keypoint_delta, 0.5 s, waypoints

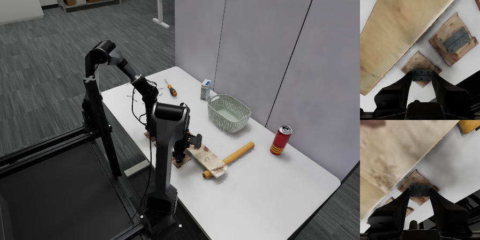R 6 816 665, -1 100 0, -14 0 -99, 45. L -123 814 824, 0 100 0, -14 0 -99, 45. Camera 840, 0 67 74, 100 -1 0

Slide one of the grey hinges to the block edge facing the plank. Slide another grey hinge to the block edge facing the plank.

R501500501496500495504500505 L503499501504500504496500494
